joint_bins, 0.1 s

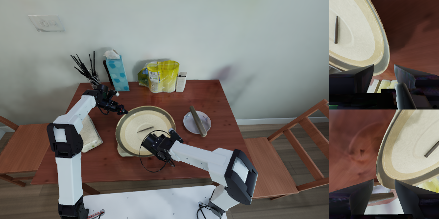R joints 52 92 64 -46 36 98, 275 -97 125, 60 -17 -78, 65 67 35, 37. L joints -8 131 119 -57 33 22, 502 148 123, 22 -57 -79, 62 71 -34, 36. Camera -71 -67 831, 63 -3 -77, -5 -100 0

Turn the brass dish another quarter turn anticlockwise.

128 131 124 135 128 127 106 127 127 119 137 128 128 107
